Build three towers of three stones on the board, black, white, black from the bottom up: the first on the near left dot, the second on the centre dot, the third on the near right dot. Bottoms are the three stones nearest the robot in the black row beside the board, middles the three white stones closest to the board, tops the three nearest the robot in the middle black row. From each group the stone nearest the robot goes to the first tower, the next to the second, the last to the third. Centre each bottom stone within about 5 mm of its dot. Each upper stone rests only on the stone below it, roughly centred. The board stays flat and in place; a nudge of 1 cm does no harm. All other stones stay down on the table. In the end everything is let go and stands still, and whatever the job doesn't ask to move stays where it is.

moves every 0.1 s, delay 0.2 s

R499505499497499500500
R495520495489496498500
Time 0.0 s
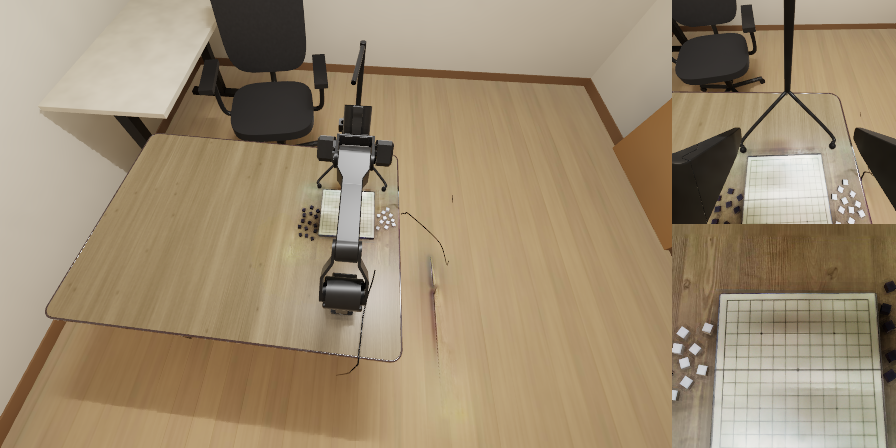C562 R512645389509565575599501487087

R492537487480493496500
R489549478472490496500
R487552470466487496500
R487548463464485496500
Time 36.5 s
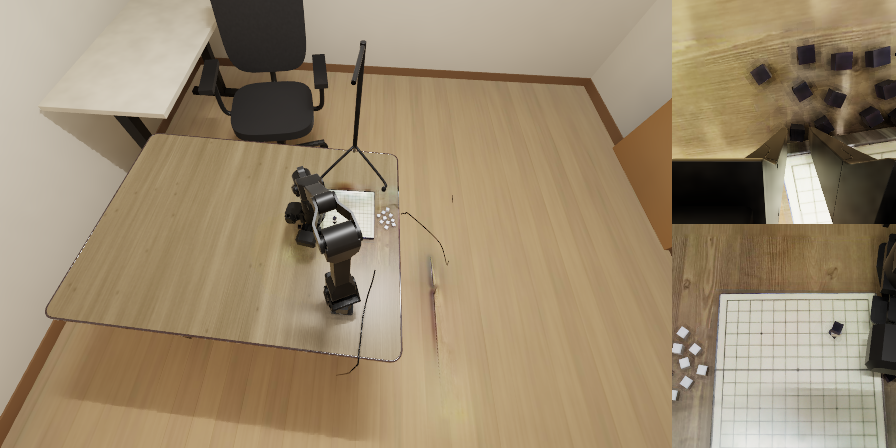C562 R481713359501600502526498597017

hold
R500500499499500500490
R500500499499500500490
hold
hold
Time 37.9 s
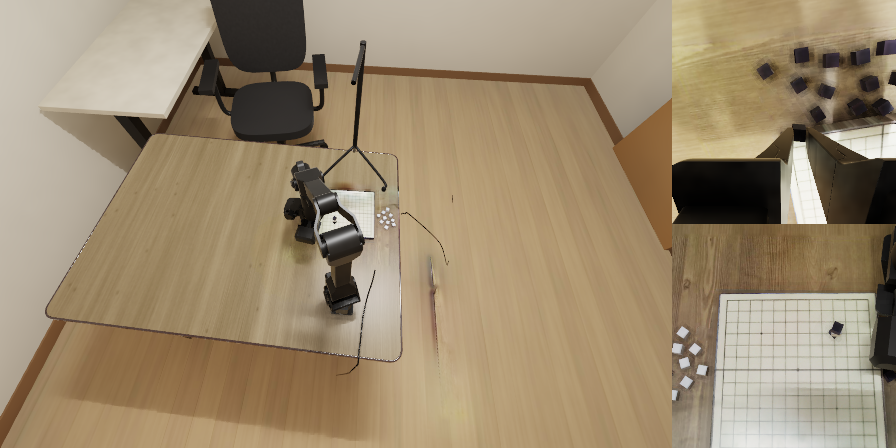C562 R481707359501600501526498596008

R500484500
R500489499
R499495500
hold
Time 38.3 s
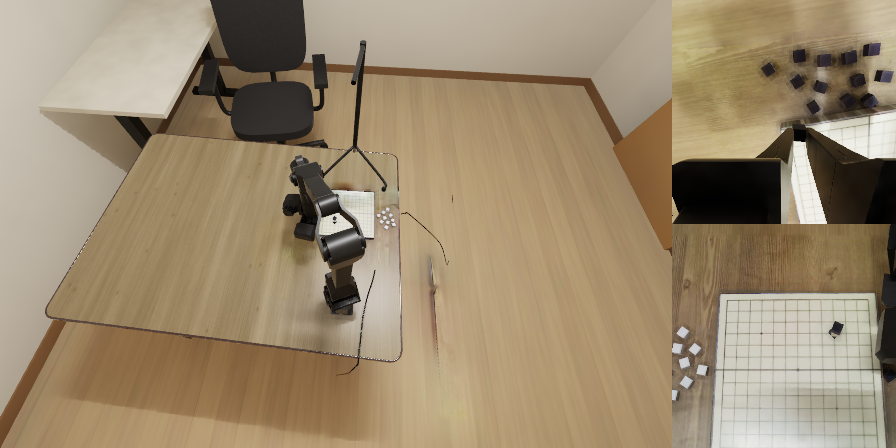C562 R481701359501600501526499596008

hold
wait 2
R503500502500503500500
R510499509500513500500
R518499517500524500500
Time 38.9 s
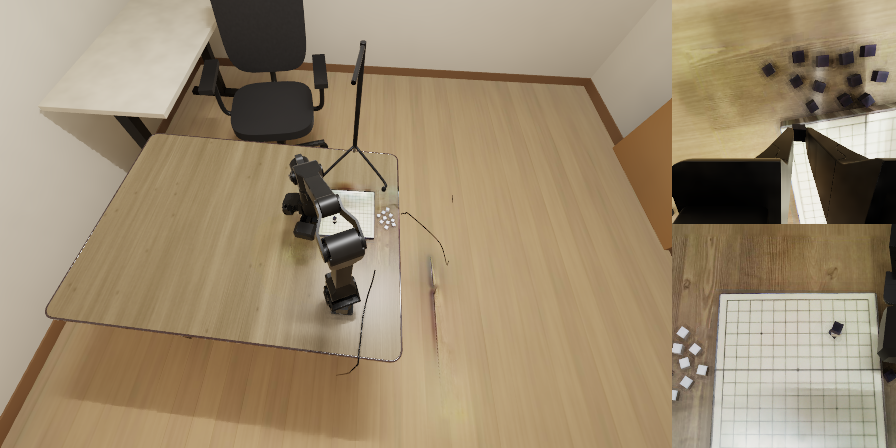C562 R481700359501600501527499596008

R527499523500534500500
R535500526500541500500
R540500526500544501500
R541500524500543501500
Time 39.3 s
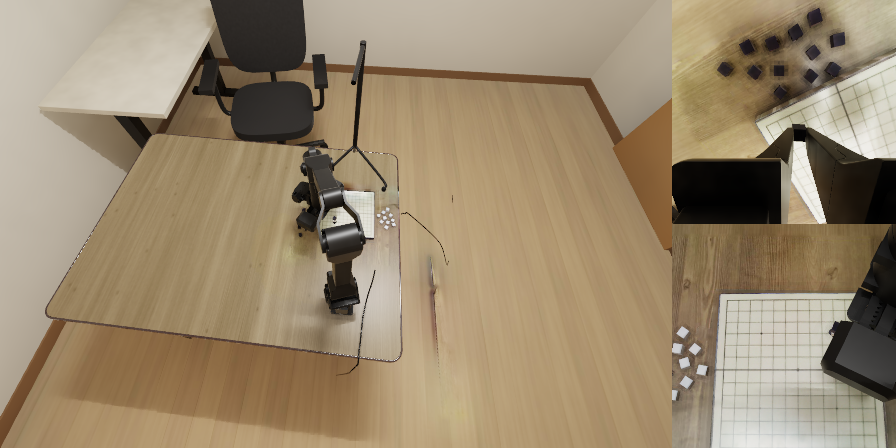C562 R489700367501600501559498581008

R539501519500538501500
R532501513500530500500
R521501507500519500500
R508500504500508500500
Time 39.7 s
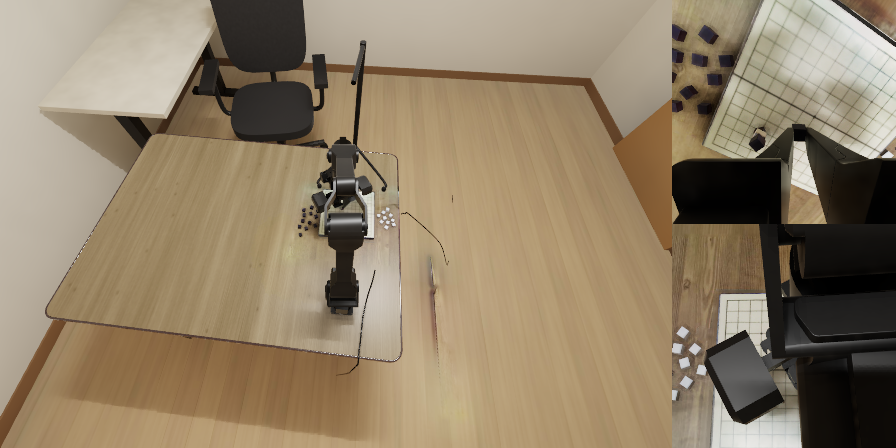C562 R505701376502600501593498536008

hold
hold
hold
hold
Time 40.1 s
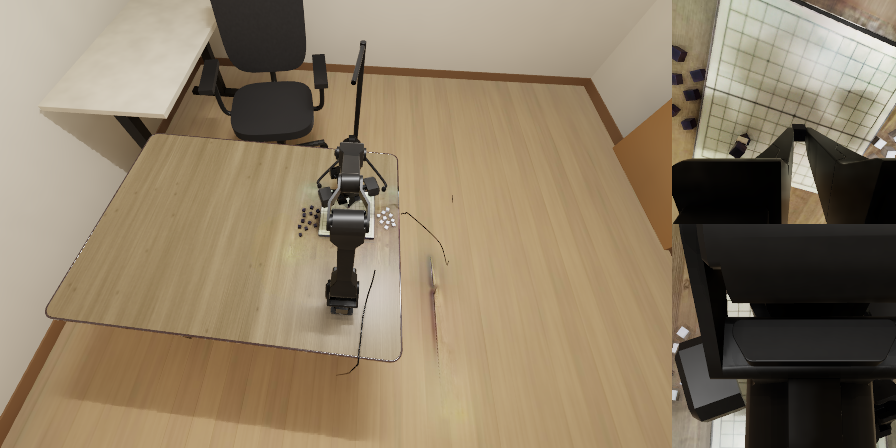C562 R509701377502600500597498525008

R500504500
R500507500
R500508500
R500507500
R500506500
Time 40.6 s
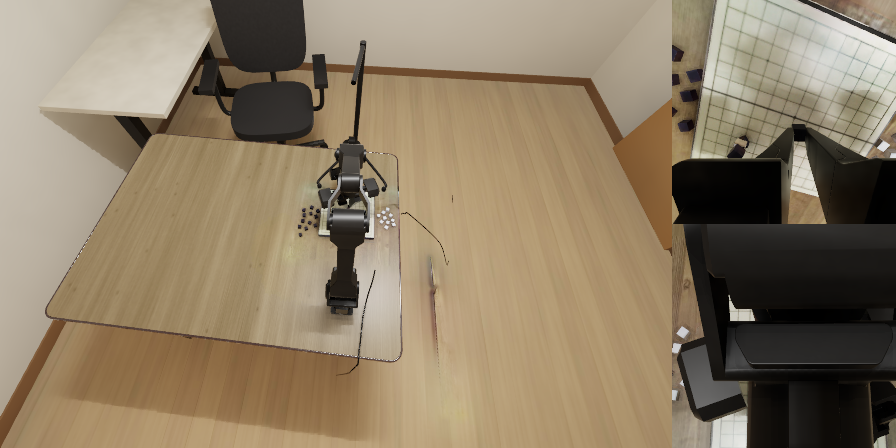C562 R509702377502600500597498525007

R500506499
R500505500
R500505500
R500505500
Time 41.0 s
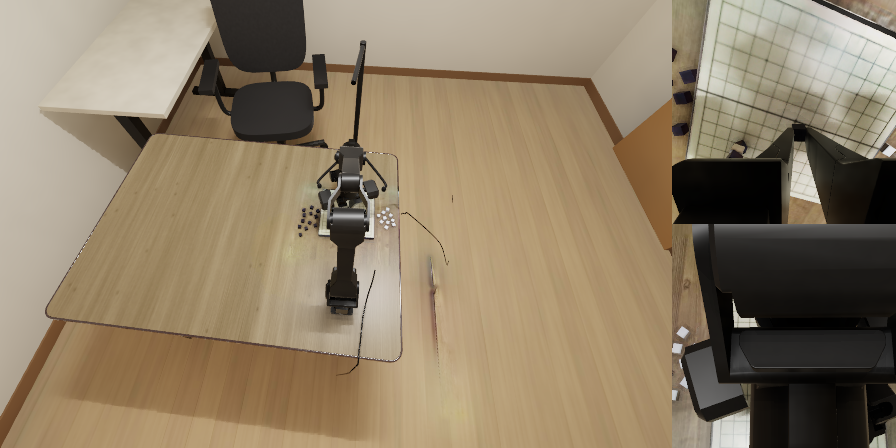C562 R509705377502600500597498525007

R500505500
R500505500
R500504500
R500505500
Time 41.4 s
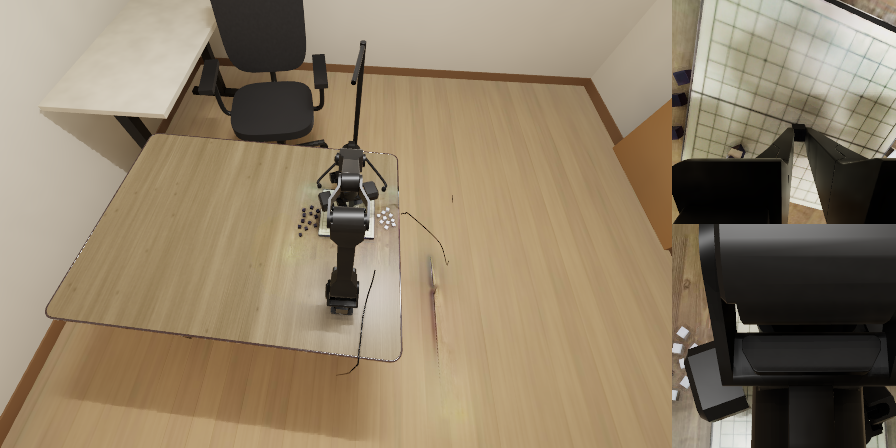C562 R509706377502600500597498525007

R500505501
R500504500
R500504500
R500503500
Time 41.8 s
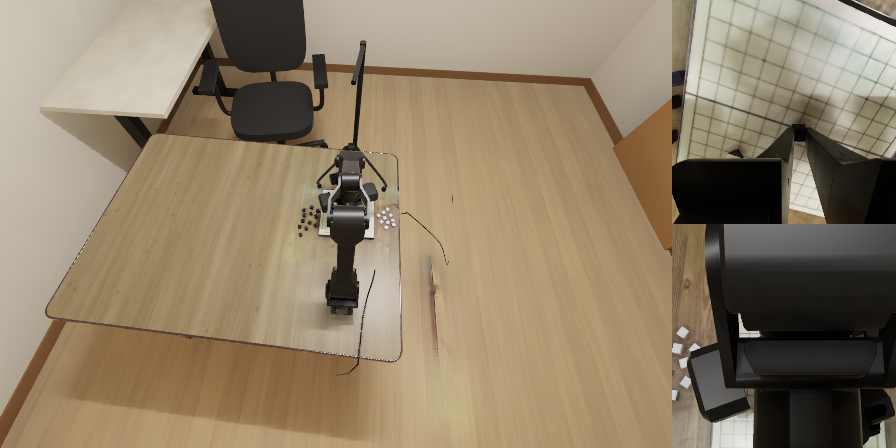C562 R509708377502600500597498525007

hold
hold
hold
hold
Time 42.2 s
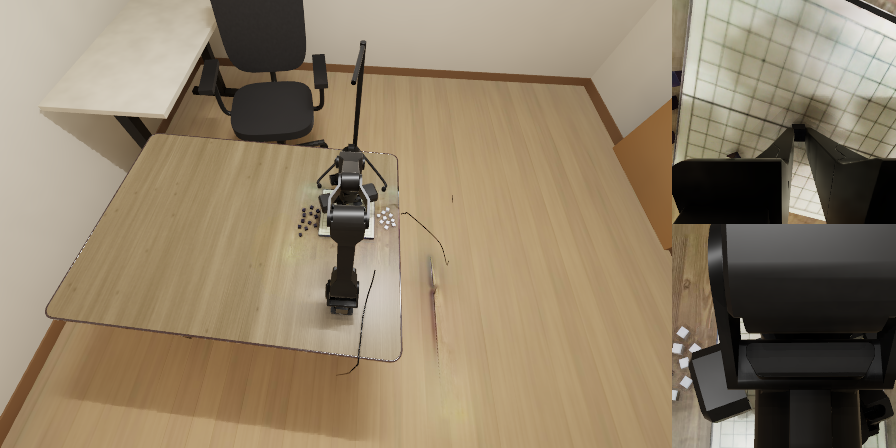C562 R509709377502600500597498525007

R500500500501500500509
R500500500501500500509
R500500500500500500506
hold
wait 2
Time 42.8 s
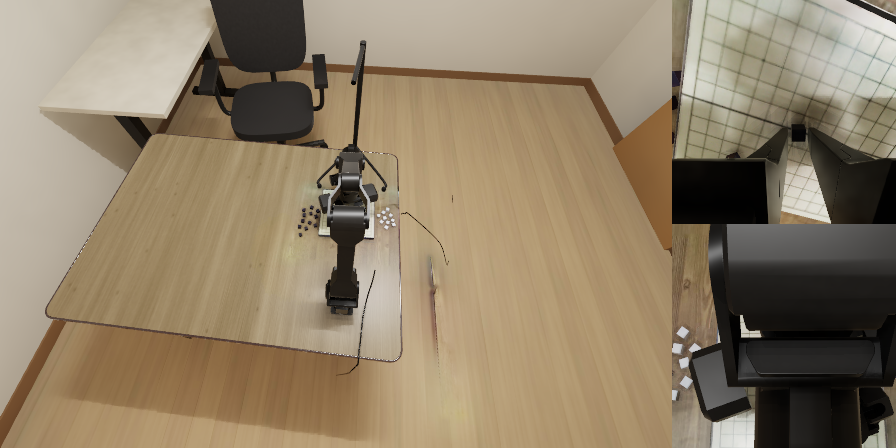C562 R509709377502600501597498525015

hold
R500494500
R500488500
R500490500
R500496500
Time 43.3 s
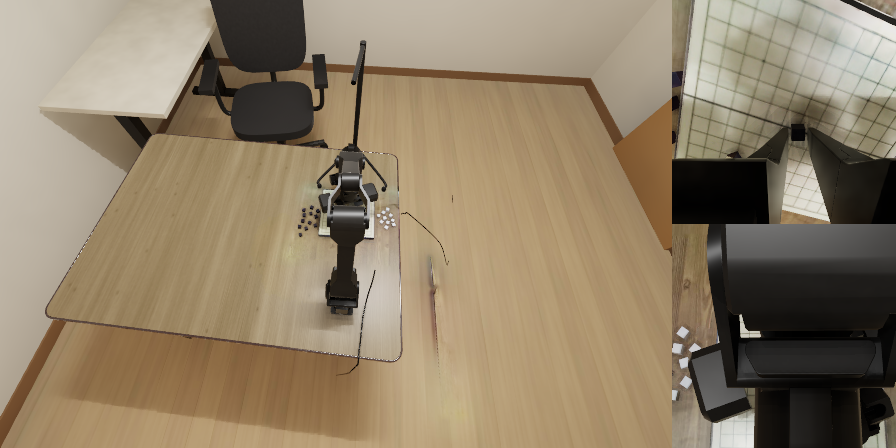C562 R509708378502600501597498525015

hold
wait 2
R505500500500504500500
R516501499500514500500
R530503496500528500500
